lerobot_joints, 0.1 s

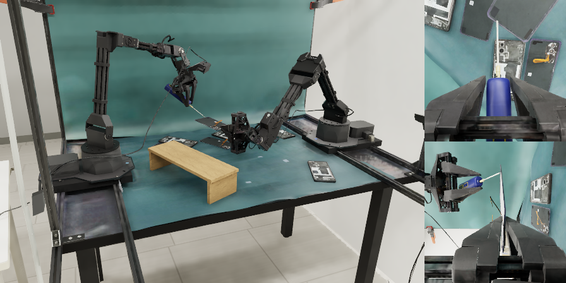R joints 20 42 6 96 -94 47, 43 4 122, 97 25 0, 0 -2 -100, 2. L joints 36 12 1 -12 72 81, 228 95 181, -10 -20 -97, -76 65 -5, 27. Camera -1128 477 553, 88 -31 -36, -33 -94 1
{"right_j1.pos": 20.0, "right_j2.pos": 41.5, "right_j3.pos": 6.2, "right_j4.pos": 95.6, "right_j5.pos": -93.6, "right_j6.pos": 46.9, "right_grip.pos": 3, "left_j1.pos": 36.5, "left_j2.pos": 12.3, "left_j3.pos": 0.6, "left_j4.pos": -12.1, "left_j5.pos": 72.1, "left_j6.pos": 80.7, "left_grip.pos": 44}

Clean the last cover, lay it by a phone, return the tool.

{"right_j1.pos": 20.0, "right_j2.pos": 41.5, "right_j3.pos": 6.2, "right_j4.pos": 95.6, "right_j5.pos": -93.6, "right_j6.pos": 46.9, "right_grip.pos": 0, "left_j1.pos": 35.2, "left_j2.pos": 12.5, "left_j3.pos": 0.2, "left_j4.pos": -11.3, "left_j5.pos": 70.1, "left_j6.pos": 80.1, "left_grip.pos": 0}
